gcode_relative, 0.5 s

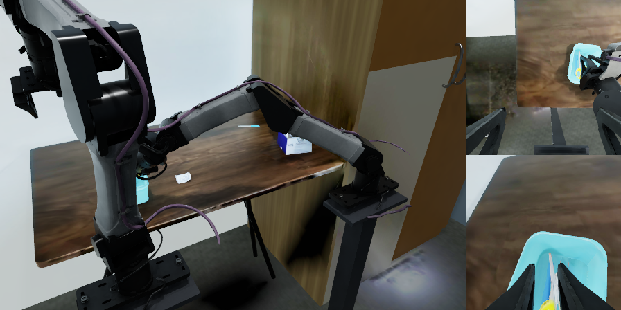R 367 231 78, 80 22 -56, 12 -97 -22, 21. L 272 352 308, 44 0 -90, -1 -100 0, 89. Camera -462 357 549, 76 -43 -48, -49 -87 0

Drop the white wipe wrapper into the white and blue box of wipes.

T1 G91 G1 X-1.1 Y-8.8 Z49.6 A-1.2 B0.5 C-1.7 S26.4
T2 G91 G1 X0.0 Y0.0 Z0.0 A0.0 B0.0 C0.0 S89.3
